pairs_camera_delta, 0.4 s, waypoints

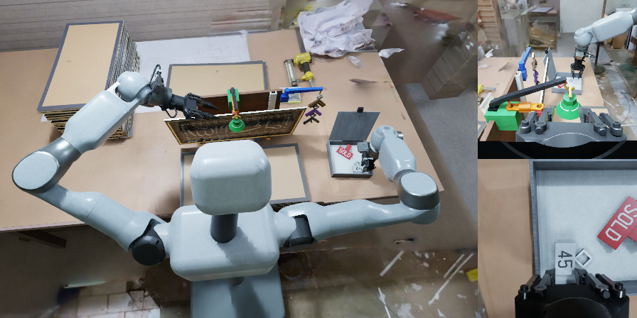R 602 46 1326, 14 42 90, 2 -91 42, 31. L -84 -166 988, 87 16 47, 9 88 -47, 41. Camera 1215, -1 -47 -88

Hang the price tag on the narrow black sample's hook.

R: position x=-10 y=-34 z=-34 rotation rx=+12.3 ry=-0.7 rz=-0.5 grip=-31 | L: position x=+0 y=+0 z=+0 grip=+1
